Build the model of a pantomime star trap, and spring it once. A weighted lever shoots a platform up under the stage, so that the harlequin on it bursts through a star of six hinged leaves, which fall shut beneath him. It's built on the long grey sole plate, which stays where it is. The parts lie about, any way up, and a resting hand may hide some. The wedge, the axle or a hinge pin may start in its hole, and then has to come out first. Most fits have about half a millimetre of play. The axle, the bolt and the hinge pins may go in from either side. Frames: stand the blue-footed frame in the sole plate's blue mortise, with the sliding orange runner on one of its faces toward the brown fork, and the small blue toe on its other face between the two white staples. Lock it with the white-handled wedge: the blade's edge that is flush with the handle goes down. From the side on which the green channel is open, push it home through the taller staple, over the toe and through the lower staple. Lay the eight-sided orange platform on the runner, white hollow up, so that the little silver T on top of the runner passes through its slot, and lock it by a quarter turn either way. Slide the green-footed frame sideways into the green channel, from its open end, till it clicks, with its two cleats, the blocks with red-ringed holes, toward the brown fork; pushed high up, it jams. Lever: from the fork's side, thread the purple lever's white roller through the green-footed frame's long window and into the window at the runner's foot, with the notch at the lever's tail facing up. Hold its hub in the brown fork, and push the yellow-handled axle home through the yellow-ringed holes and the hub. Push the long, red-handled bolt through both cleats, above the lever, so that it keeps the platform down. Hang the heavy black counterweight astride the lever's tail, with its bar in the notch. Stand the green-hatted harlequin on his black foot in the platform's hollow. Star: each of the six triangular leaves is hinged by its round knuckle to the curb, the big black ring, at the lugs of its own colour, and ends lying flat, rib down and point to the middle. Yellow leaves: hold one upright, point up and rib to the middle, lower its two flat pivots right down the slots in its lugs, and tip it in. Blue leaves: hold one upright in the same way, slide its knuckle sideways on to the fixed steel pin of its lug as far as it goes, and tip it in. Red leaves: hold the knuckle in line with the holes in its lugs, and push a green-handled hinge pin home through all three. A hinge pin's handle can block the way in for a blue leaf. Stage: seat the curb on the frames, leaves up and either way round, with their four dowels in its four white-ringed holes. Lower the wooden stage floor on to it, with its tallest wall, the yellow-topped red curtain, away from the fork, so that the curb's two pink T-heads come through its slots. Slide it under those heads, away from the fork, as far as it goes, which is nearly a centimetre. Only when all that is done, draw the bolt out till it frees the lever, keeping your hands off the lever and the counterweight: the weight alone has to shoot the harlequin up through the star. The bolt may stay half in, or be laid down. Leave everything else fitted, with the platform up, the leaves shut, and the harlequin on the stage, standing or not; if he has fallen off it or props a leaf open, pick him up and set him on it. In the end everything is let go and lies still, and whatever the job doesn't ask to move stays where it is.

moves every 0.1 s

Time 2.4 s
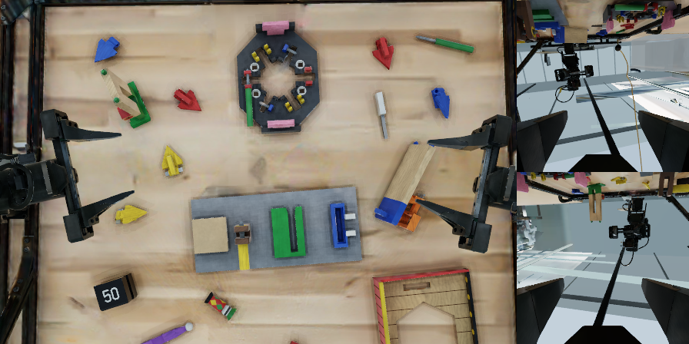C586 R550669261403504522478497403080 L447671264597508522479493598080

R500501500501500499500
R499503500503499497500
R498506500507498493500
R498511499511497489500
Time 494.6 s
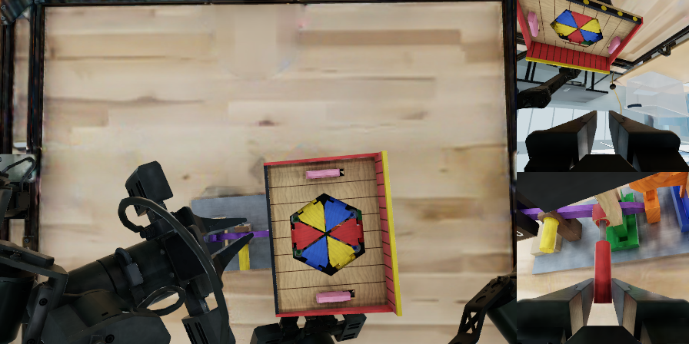C586 R505705213465569563591541506017 L493628243576557532459504591013

R500500493
R500500493
R501500493
R501501493
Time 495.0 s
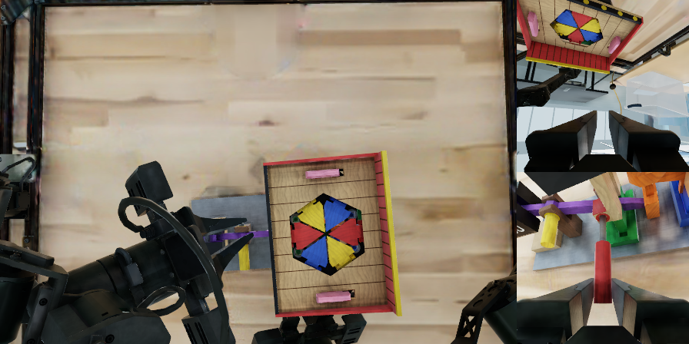C586 R505705211465569563591541506017 L493628243576557532459504591013

R501500493
R500500494
R500499497
hold
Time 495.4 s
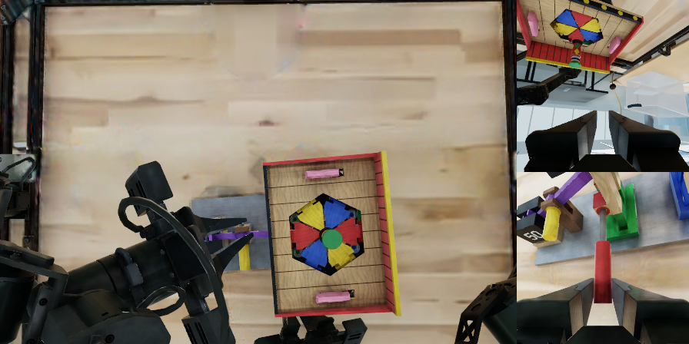C586 R505705209464569563591541506017 L493628243576557532459504591013

hold
hold
hold
hold
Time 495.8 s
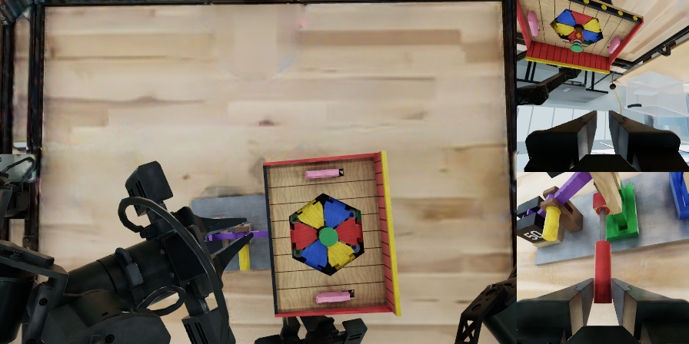C586 R505705209464569563591541506017 L493628243576557532459504591013

R500500500500500500518
R500500500500500500518
R500500500500500500515
hold
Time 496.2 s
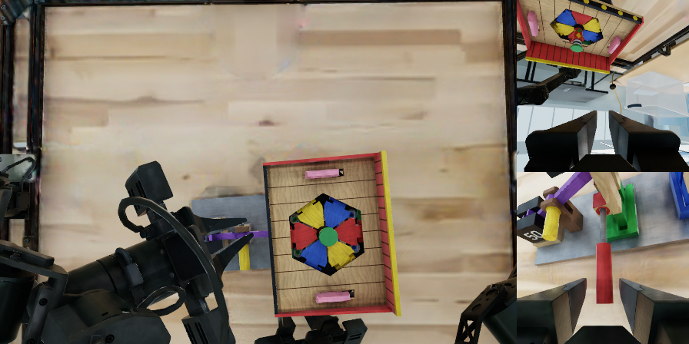C586 R505705209464569563591541506033 L493628243576557532459504591013

hold
hold
hold
R502496496 L500500500500500500538
R504492493 L500500500500500500538
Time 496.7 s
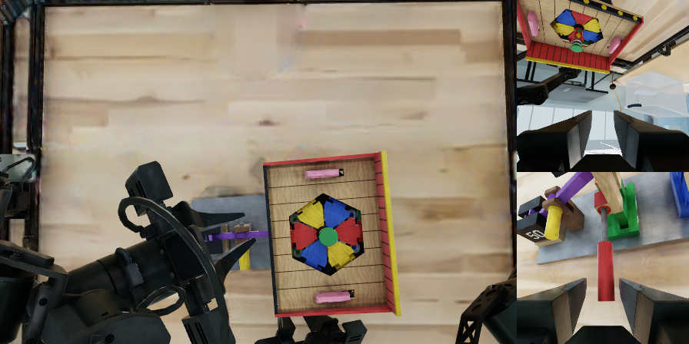C586 R505704209464569562591542506033 L493628243576557532459504591024

R505490491 L500500500500500500526
R505490492 L500500500500500500506
R505490492499500500500
R505490492498500501500
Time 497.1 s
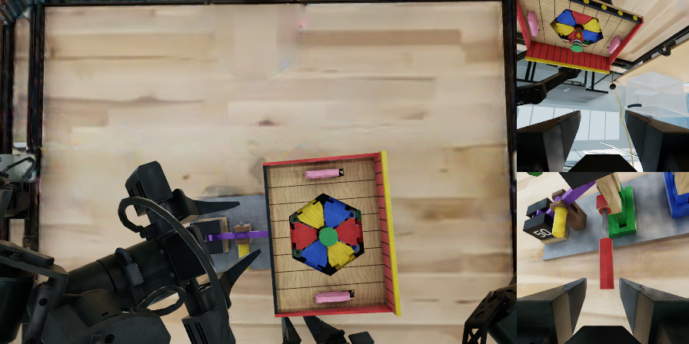C586 R507700205464569562591542506033 L493628243576557532459504591050

R505489492
R505488492499499501500
R504490494
R504491494498500502517
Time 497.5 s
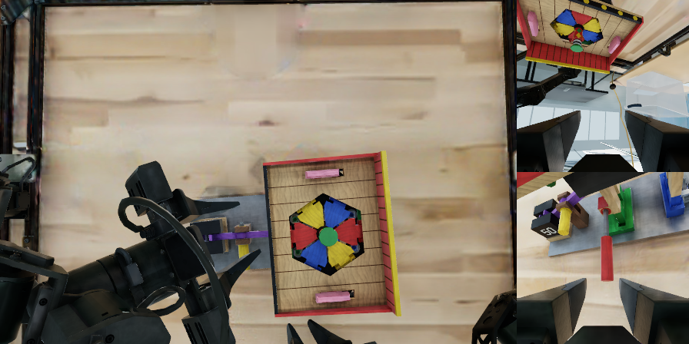C586 R509696202462570561590543506036 L493628243576557532459504591050

R504488494497500503517
R504487494497499503511
R505487494497499502500
R505488494497499502500
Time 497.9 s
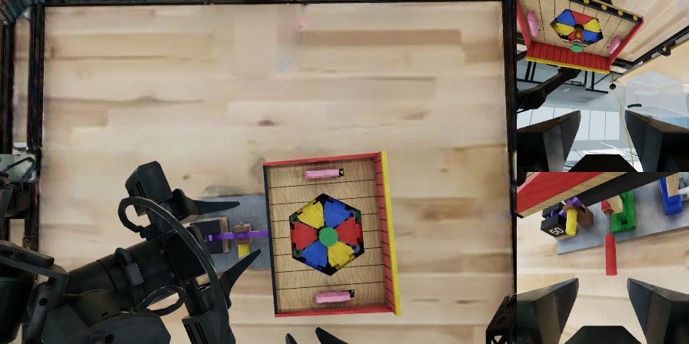C586 R510690199459571557588547505050 L493628243576557532459504591050

R505488494497499503500
R504487494497499503500
R503492497
R503491498498499502500
